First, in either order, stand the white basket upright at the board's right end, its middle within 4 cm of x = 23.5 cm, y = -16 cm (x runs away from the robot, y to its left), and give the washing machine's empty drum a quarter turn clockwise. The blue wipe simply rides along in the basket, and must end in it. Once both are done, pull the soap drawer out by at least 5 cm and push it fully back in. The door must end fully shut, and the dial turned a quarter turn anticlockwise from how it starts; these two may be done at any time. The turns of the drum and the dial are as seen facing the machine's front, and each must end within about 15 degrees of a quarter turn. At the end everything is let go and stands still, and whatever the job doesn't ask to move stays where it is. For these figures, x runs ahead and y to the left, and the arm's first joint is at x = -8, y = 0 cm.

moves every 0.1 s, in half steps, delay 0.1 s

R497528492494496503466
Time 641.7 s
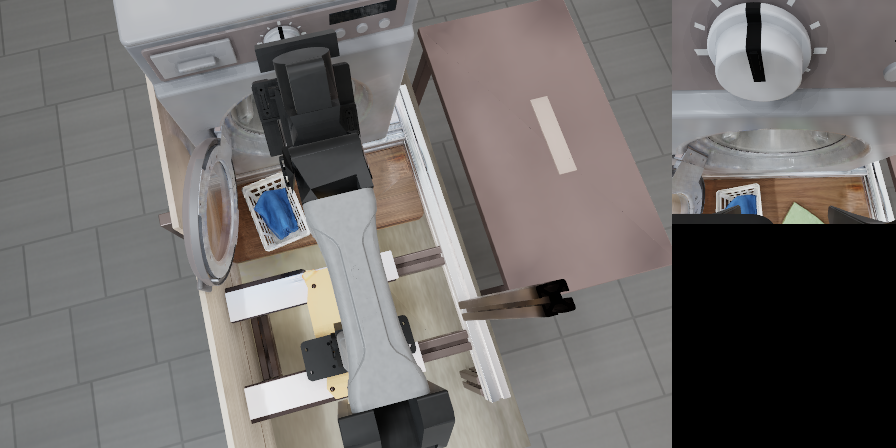C577 R490654321484570570597499523074

R494556483489494503466
R489604469480488506480
R486644458469486506500
R481664456463482509500
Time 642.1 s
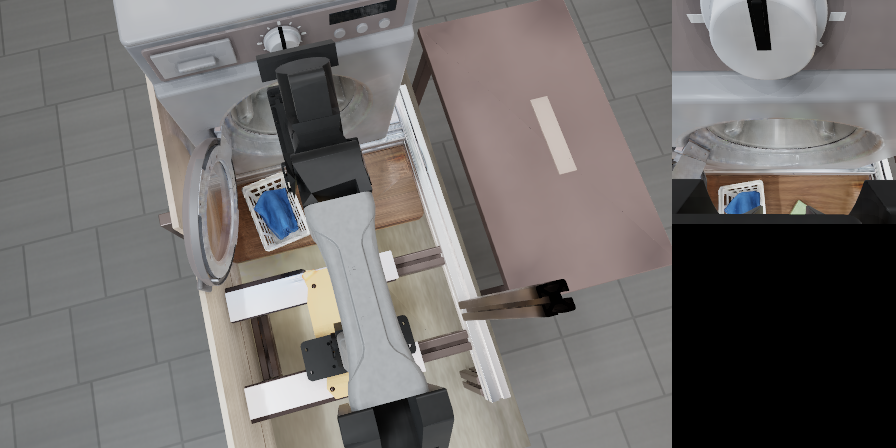C577 R489661318481572567597502526039

R477662466465482510500
R473664482466480511500
R472670486466480511500
R472656489469480511500
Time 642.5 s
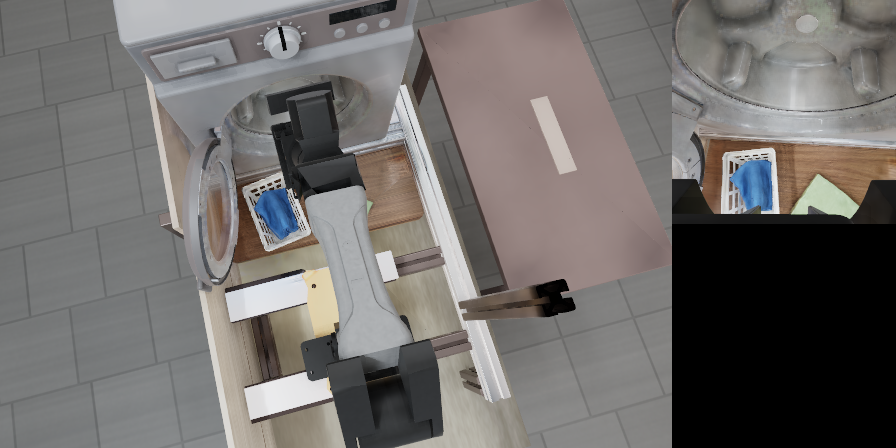C577 R486684313474582551594511532040

R473640490475482511500
R477612494480484511500
R482596493483486509500
R490574490487490507500
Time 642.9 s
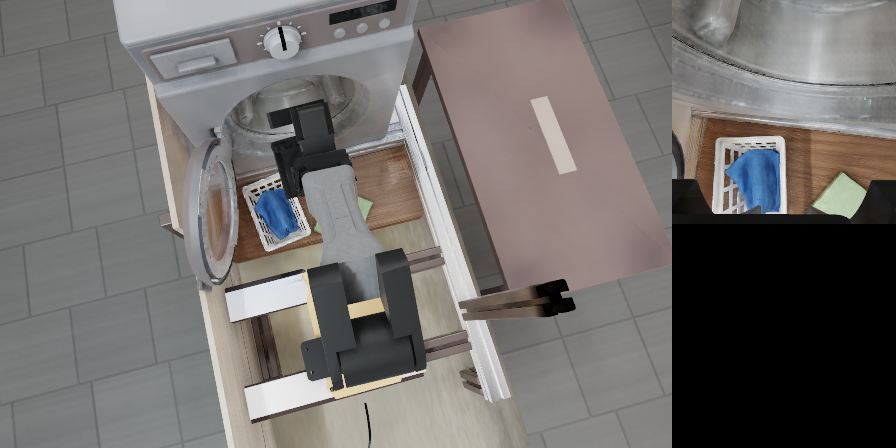C577 R482703313466587537591520537040

R494560486489492506500
R499544482490494504500
R501538479490496501500
R504534476489498500500
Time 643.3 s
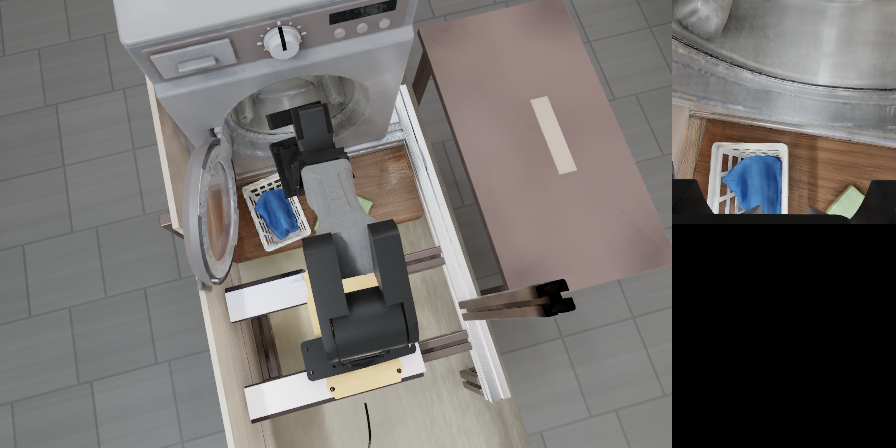C577 R480708314463586536589522539040

R506534472487498499500
R507536470486498500500
R507536470486498500500
R507532473487498499500
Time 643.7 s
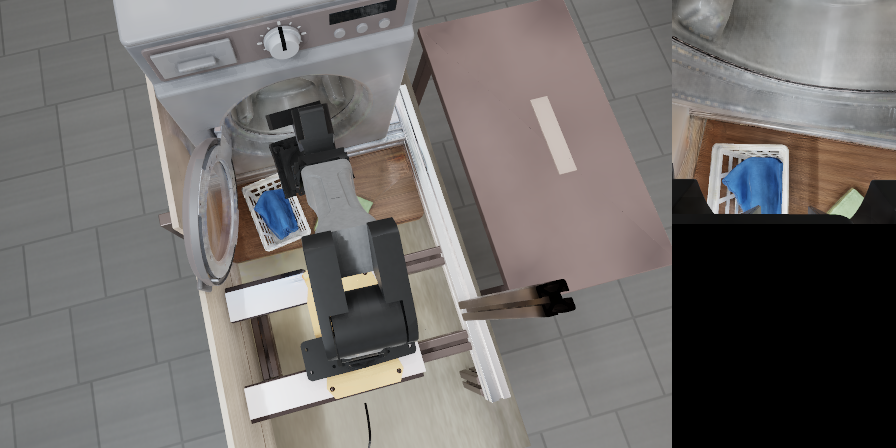C577 R480709314462586535589523540040

R504518482493500499500
R501506493
hold
hold
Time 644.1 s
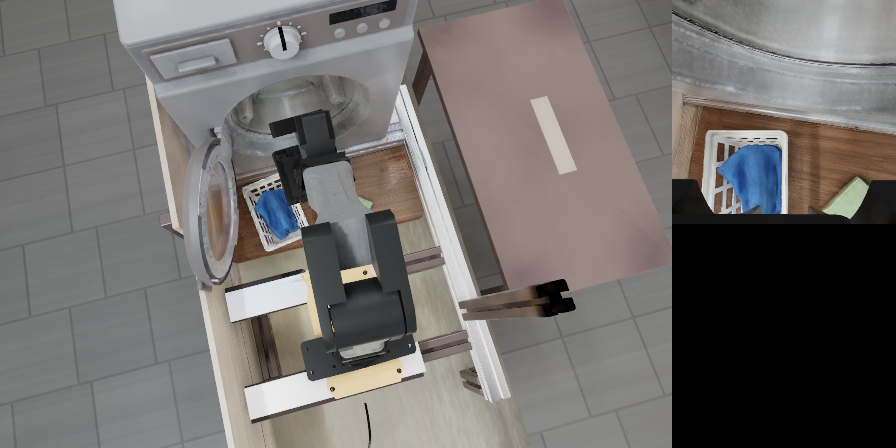C577 R481712311463588531589524539040

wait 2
R497510500
R494522500
R490540499
R486554497
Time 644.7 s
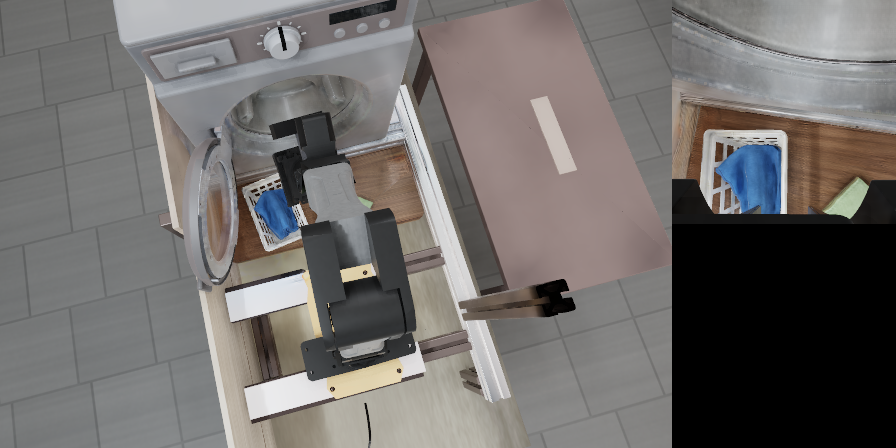C577 R481714311463588531589524539040

R486552500
R483546503
R483528511
R486518514506504500500
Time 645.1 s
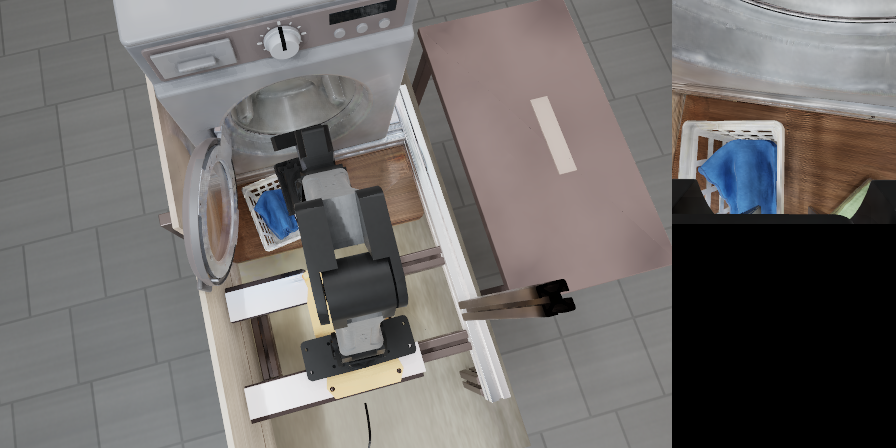C577 R480723309463588528589525539040

R489508514504504501500
R493504510
R494504506
R494504503
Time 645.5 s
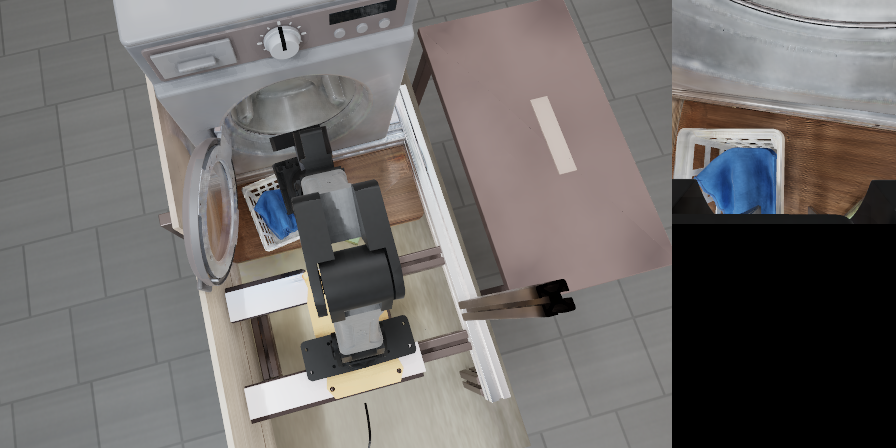C577 R479724310462587531589525539040

R496504501
R496504499
R497504500
hold
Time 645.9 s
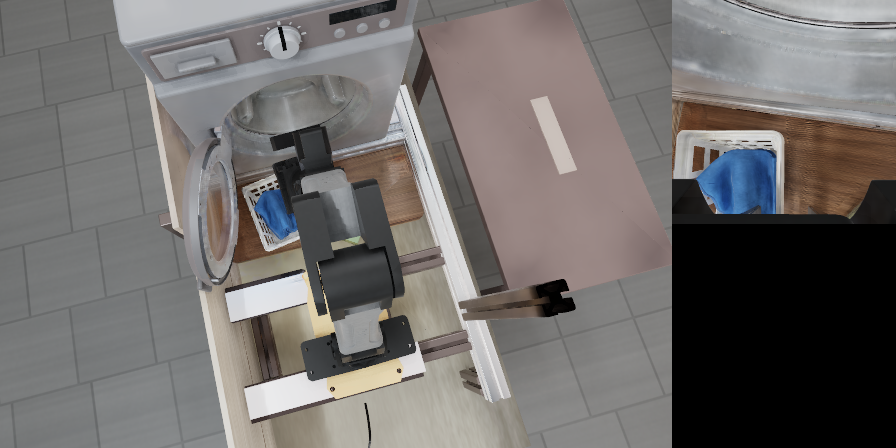C577 R479724310462587531589525539040

hold
hold
hold
hold
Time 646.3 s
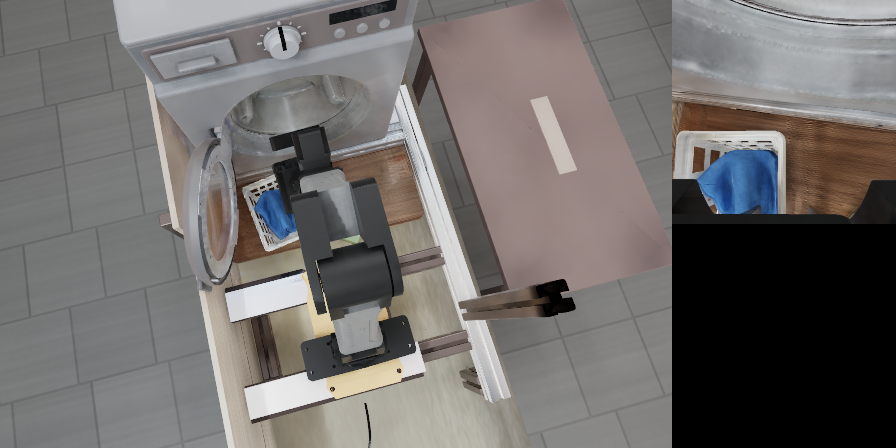C577 R479725310462587531589525538040

R499498501501500499460
R499498501501500499460
R499498501501500499475
R501498501500500500495
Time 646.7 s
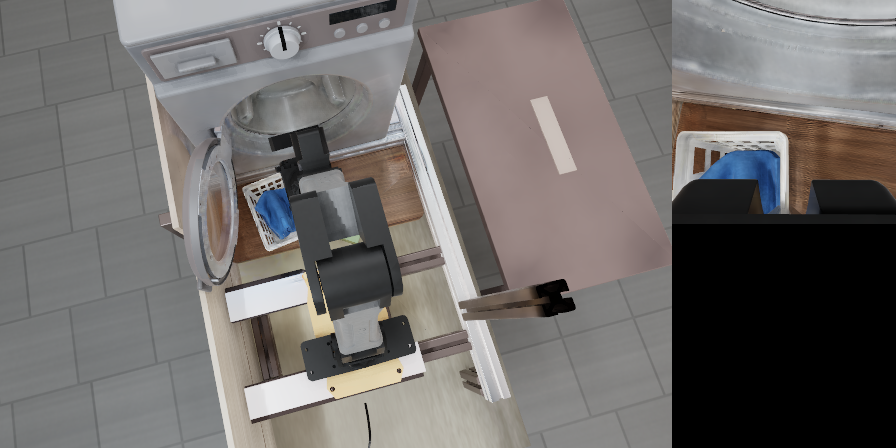C577 R479725310463588531589525538005

R501498501500500500495
R501498501500500500495
R507486499501504499495
R514476497501510499495
R527460490500520500495
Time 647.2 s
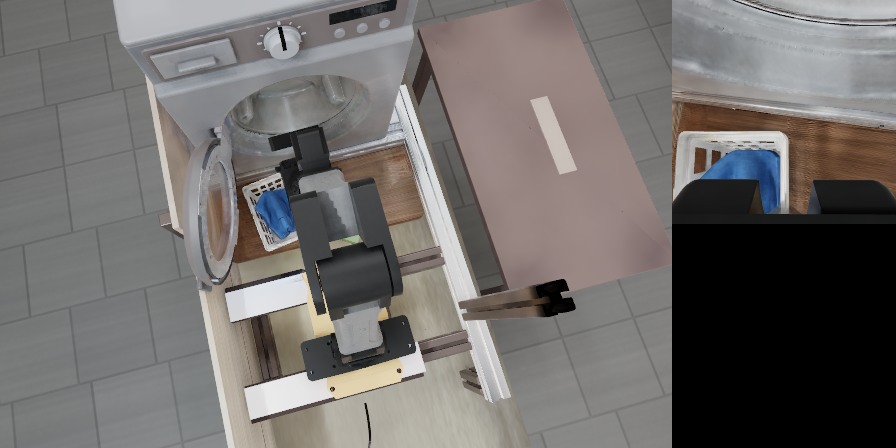C577 R479725310463588531589525538005

R538444484500528500495
R542446480499532501495
R544456479499534501495
R535474476494528500495
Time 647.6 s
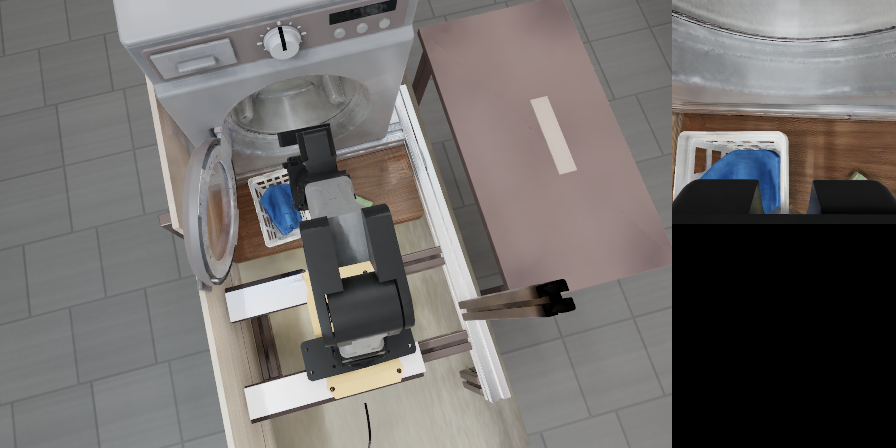C577 R483718310467587538593523528005

R528484474493524501495
R518488482493516501495
R514488486496510501495
R508488489496506501495
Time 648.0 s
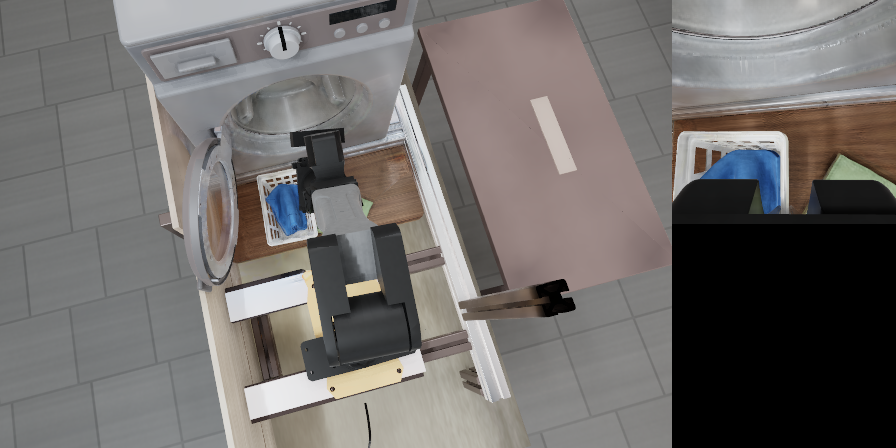C577 R486717308471587539595523519005

R507488490
R507488490
R507488493
R506488494
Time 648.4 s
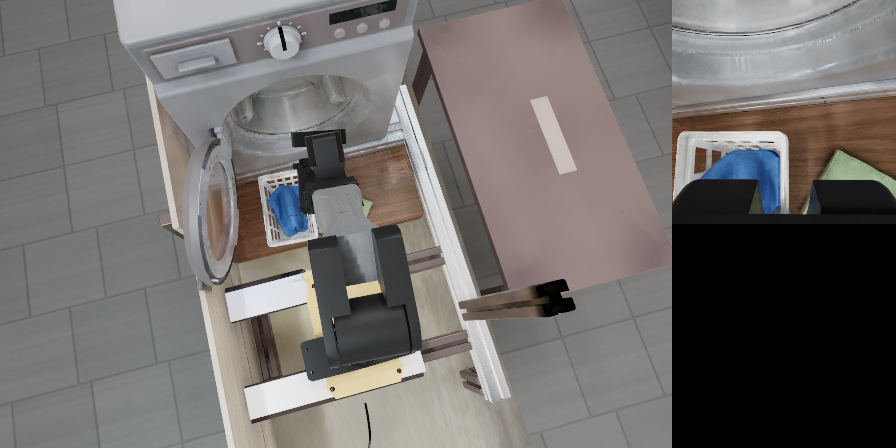C577 R487716308472588539596523517005

R503494494
R500500494
R499502496
hold
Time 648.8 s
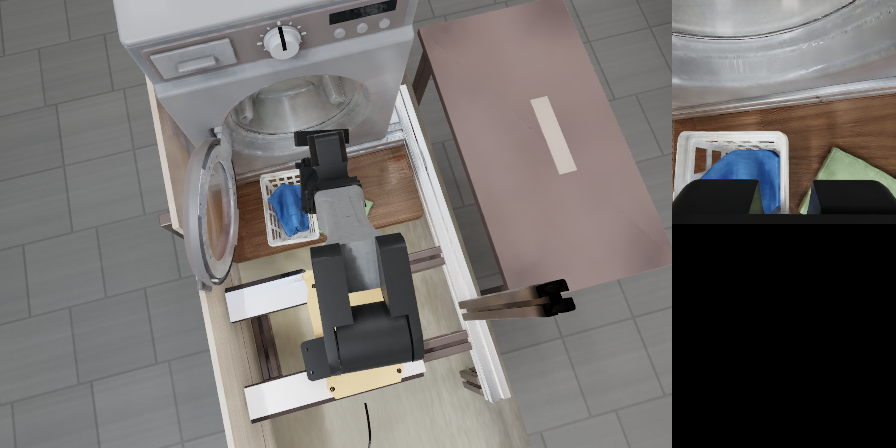C577 R487715307472588539596523516005

hold
hold
R525500506
R554500514
R596500525
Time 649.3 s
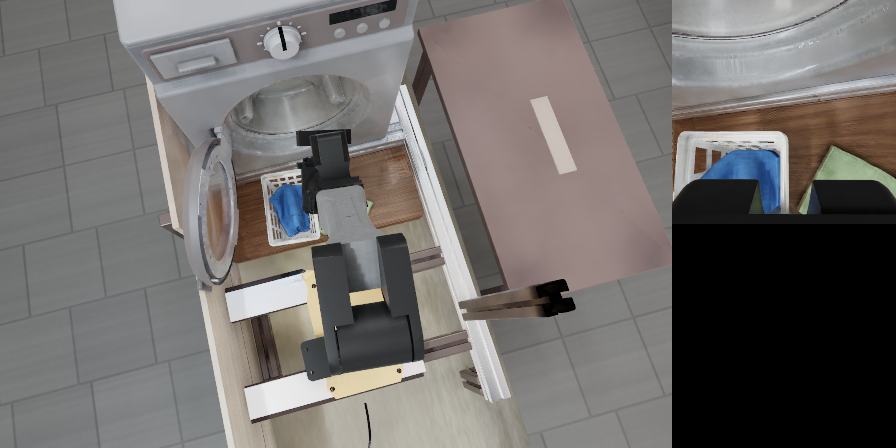C577 R489715307472588539596524514005

R618498532501492499495
R626498543503488500495
R627498548504482499495
R625500545503480500495
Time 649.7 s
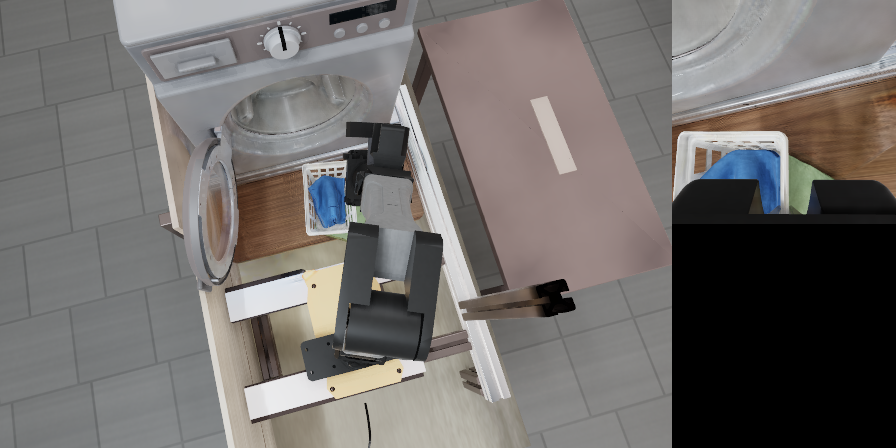C577 R510714312475588541597525507005

R622502542503478500495
R613506548500480500495
R603512552500480500495
R571532548499482501495
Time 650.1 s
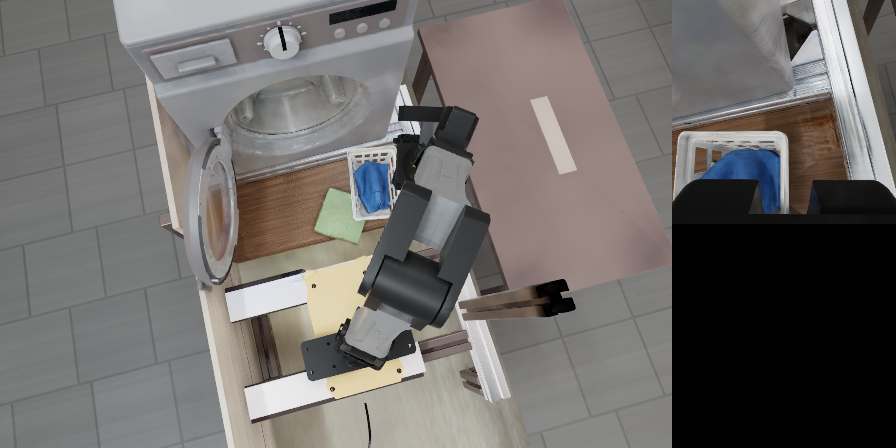C577 R532714319475587541597524508005

R544550541499484501495
R511560525497486503495
R496560518497488503495
R497542520503490500495
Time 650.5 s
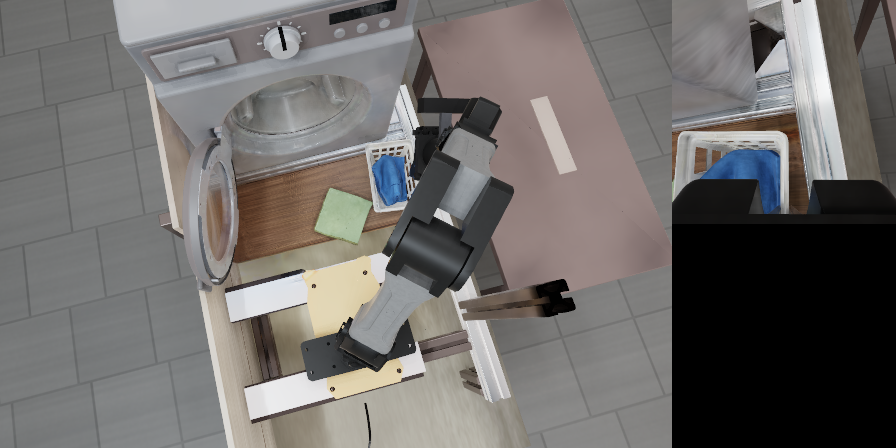C577 R540720324472588538596526511005

R502530530507492499495
R506520531510492496495
R506518528508492497495
R504514527508492497495
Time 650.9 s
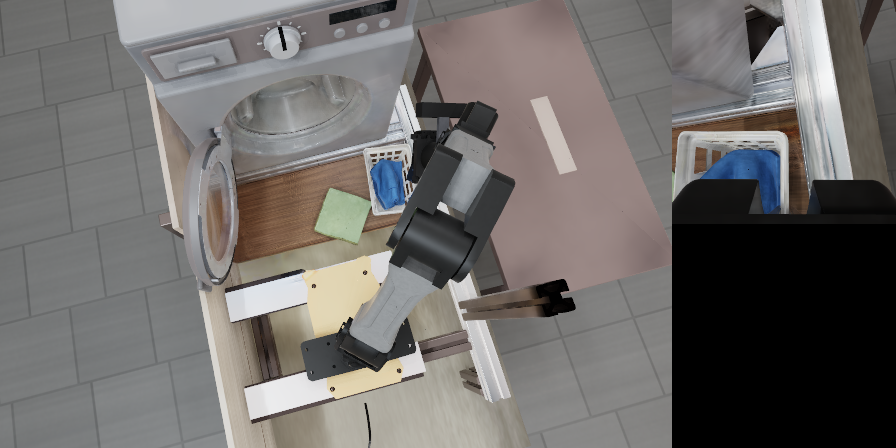C577 R539723323471588537596527511005

R503514525507492496495
R503514525507494496495
R504514524506494497495
R503510523506494497495
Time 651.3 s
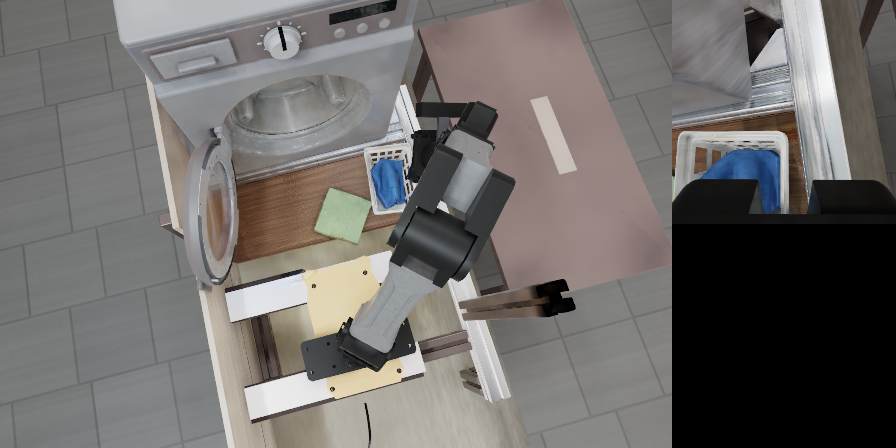C577 R540724324471588538596526512005

R501504518506494497495
R500502511504496499495
R500502506
R501502504
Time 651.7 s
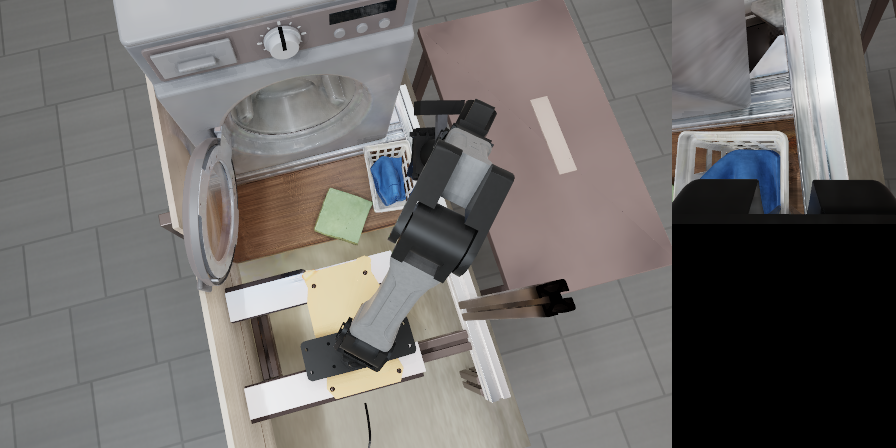C577 R540725326471587539596526515005

hold
hold
hold
hold
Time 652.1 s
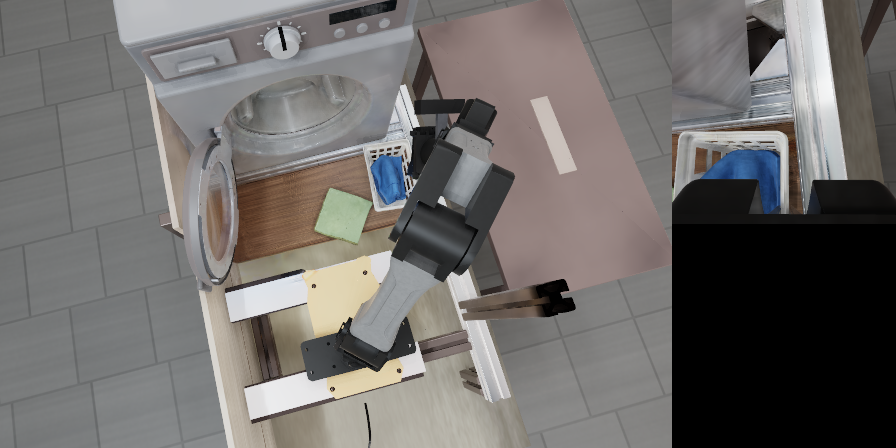C577 R540725327470587540595526516005

hold
R500502497499500499527
R501502499499500499527
R500502497499500499524
R506502497
R511502497499504493500
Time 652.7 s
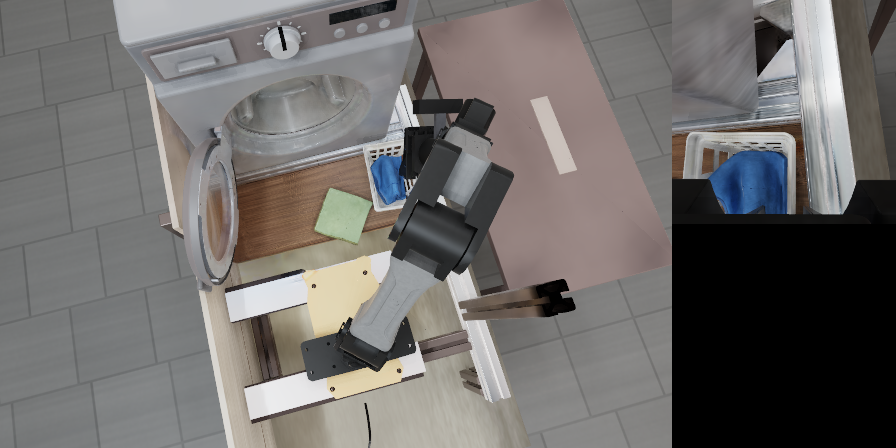C577 R538725327468586539595528517032

R511502497500502494500
R511502497
R517482489503502492500
R523462480506500489500
R523426469513496482500
R527392459521494476500
R501384473534492469500
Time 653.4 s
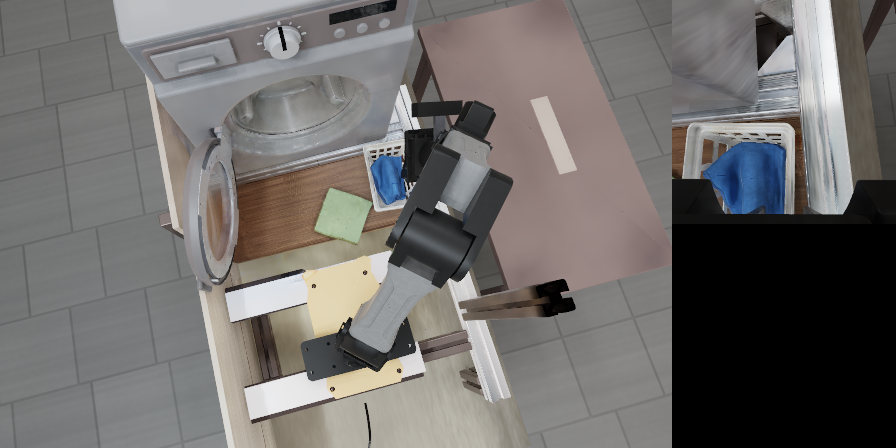C577 R540722324473587541596522518032

R470398487541488464500
R438430500541484464500
R418450512541480464500
R421454523544482462500
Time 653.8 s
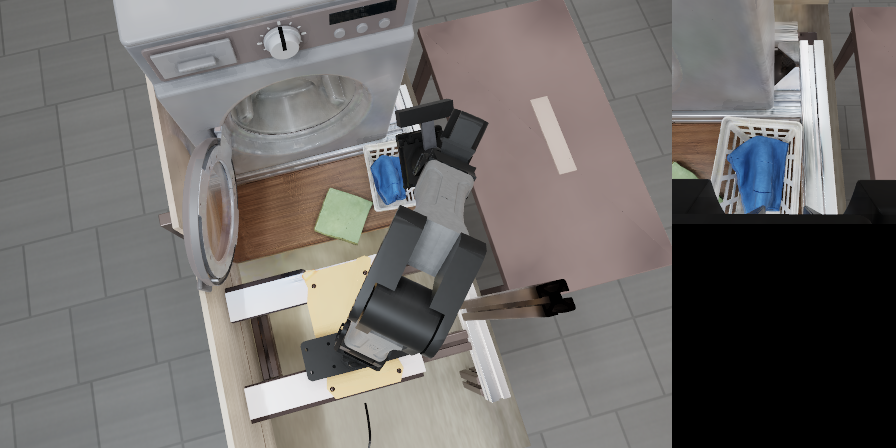C577 R534708322488581558596494528032

R429448529549486462500
R434440533552490462500
R434438533554492463500
R435438534554492463500
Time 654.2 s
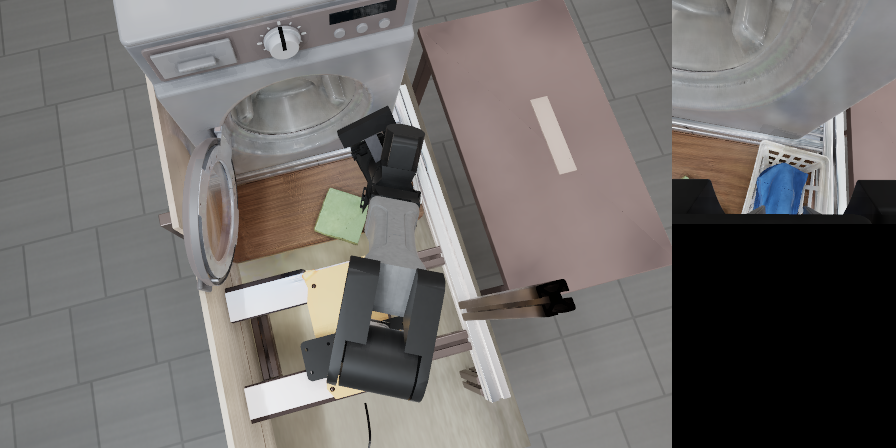C577 R523704324495570571589470535032

R436440533552492464500
R438442543552492462500
R439444553554490460500
R447458568548492463500
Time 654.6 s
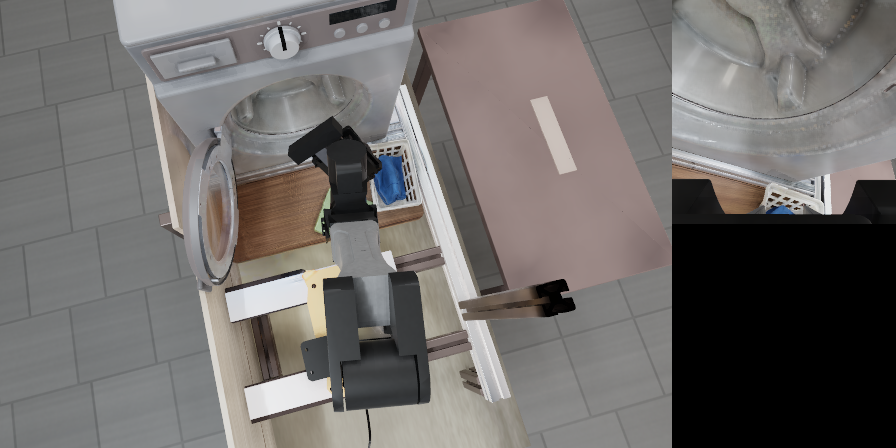C577 R510698330501550586577444531032

R455474574542492466500
R466474571537494472500
R466462576535492476500
R471448567532492484500
